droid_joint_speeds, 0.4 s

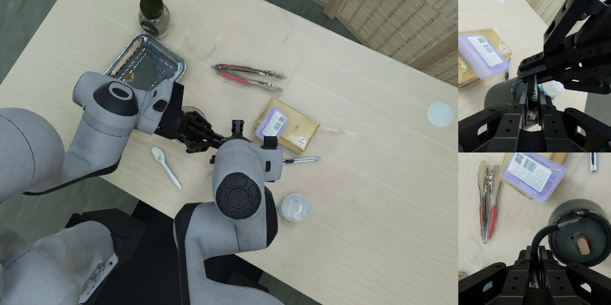R joints 11 -6 20 -154 -6 173 56, 437 8 193, 38 18 -91, -82 -39 -42, 7. L joints -7 2 5 -151 -88 116 63, 412 46 184, 13 -90 -41, -70 -38 61, 11. Camera 312 -34 1001, 11 5 -99, 45 -89 0

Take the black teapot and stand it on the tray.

[0.19, -0.29, -0.13, -0.06, 0.40, -0.24, -0.37, 0.17, 0.00, 0.00, 0.00, 0.00, 0.02, 0.02, 0.02, 1.00]
